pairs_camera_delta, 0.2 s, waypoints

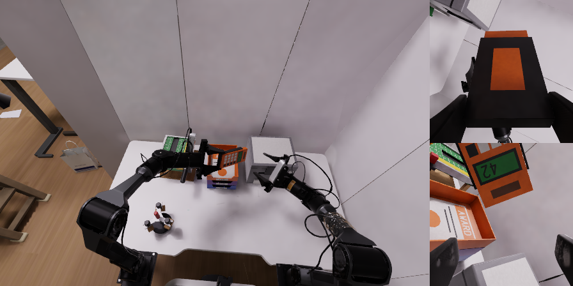R 191 85 830, -65 -47 59, 40 -88 -26, 84. L 18 64 783, 95 2 32, 16 -89 -43, 67. Camera 972, 2 -62 -79

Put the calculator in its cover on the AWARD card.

R: position x=-19 y=-16 z=-23 rotation rx=+10.0 ry=-3.5 rz=-16.6 grip=+1 | L: position x=-2 y=-2 z=-12 rotation rx=-1.2 ry=+1.8 rz=-0.8 grip=-41
